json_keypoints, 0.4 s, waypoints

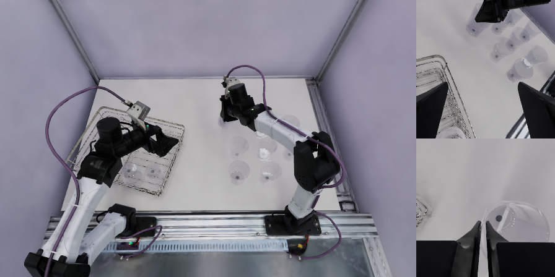R 416 -56 156, 68 38 -63, 33 -92 -19, 7. L 239 143 285, 64 -72 -26, -65 -70 30, 89. Camera -177 5 960, 51 0 -86, -1 -100 -1
{"right": {"points": [334.7, -100.9, 231.6, 412.0, -43.0, 159.0, 421.0, -68.0, 153.8]}, "left": {"points": [161.9, 229.1, 316.5, 203.6, 104.9, 301.7, 275.1, 180.9, 268.9]}}

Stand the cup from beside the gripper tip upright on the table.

{"right": {"points": [336.7, -108.3, 192.7, 401.6, -74.3, 97.1, 409.7, -92.5, 98.2]}, "left": {"points": [97.6, 277.0, 267.5, 137.0, 174.6, 194.2, 218.5, 237.3, 232.6]}}
